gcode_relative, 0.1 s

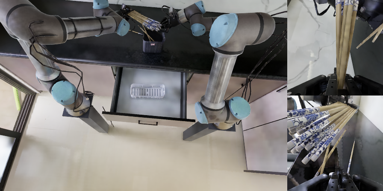R 552 -3 121, -6 80 -60, 100 5 -3, 4. L 598 167 217, 80 -54 -26, -25 8 -96, 8. Camera -304 28 1054, 36 1 -93, 9 -100 2

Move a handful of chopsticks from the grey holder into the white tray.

T1 G91 G1 X0.2 Y-0.4 Z-0.3 A0.0 B0.0 C0.0 S0.0
T2 G91 G1 X-0.1 Y-0.9 Z0.8 A0.0 B0.0 C0.0 S0.0
